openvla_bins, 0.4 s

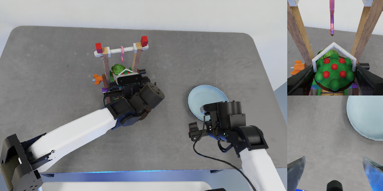R 215 115 728, -16 6 98, 97 -16 17, 81. L -59 -62 702, -24 -61 75, 97 -18 16, 56. Camera 842, 8 -48 -88

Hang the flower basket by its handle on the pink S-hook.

128 128 128 128 128 128 244 125 120 132 128 128 128 46
